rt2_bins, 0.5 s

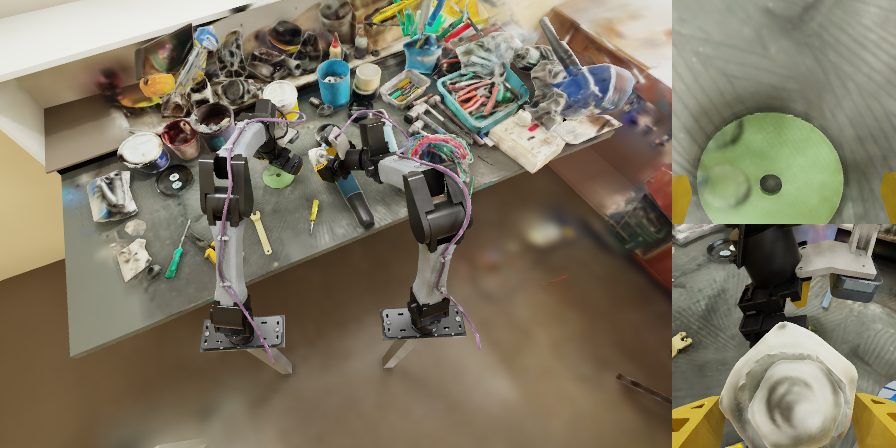R 433 4 149, 38 83 -41, 91 -42 -2, 60. L 511 134 49, 24 -17 -95, -54 -84 1, 93. Camera -197 -13 925, 48 -1 -88, -6 -100 -2

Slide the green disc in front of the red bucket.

0 128 127 130 128 127 128 200 143 125 113 127 127 127 0
